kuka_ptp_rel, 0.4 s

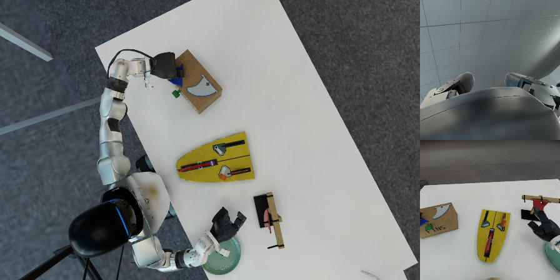R joints 13 -32 -17 -29 102 36 -31, 284 -166 202, 51 47 72, 85 -18 -49, 39, tips -25 58 122, -25 111 123, -53 48 55. L joints -26 73 3 57 54 -67 1, 284 387 126, 7 -1 -100, 83 -56 6, 1, tips 21 77 117, 25 96 115, 58 47 55. Camera 298 64 1049, 2 4 -100, 92 -40 0

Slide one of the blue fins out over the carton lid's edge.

R: GRIP(36.3)
L: PTP_REL {A1 -3.11, A2 1.79, A3 -3.30, A4 4.40, A5 7.13, A6 -5.77, A7 9.87}
L: GRIP(5.5)
